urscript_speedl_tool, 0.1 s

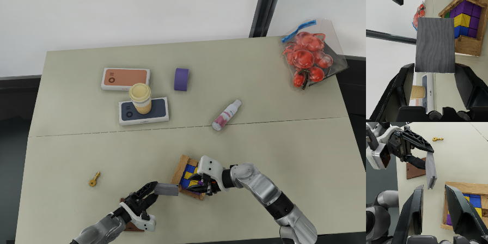R 6 881 226, -87 49 2, 15 24 96, 25. L -96 935 221, 71 23 67, 2 94 -35, 47. Camera 1058, -2 90 43, 100 2 0

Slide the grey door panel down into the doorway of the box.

speedl(in_tool([0.000, 0.000, 0.000, 0.00, 0.00, 0.00]), a=5) # right
rq_move(180) # right
speedl(in_tool([0.011, -0.010, 0.013, 0.03, 0.06, 0.19]), a=5) # left
rq_move(149) # left
